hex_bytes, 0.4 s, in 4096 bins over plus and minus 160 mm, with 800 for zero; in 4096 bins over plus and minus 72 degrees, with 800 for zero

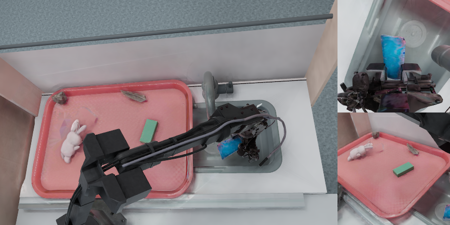R 29 693 215, -10 99 2, -40 -6 91, 19. Camera 711, -18 90 39, 98 20 0

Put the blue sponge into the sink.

7F88B7A5388986C618D56
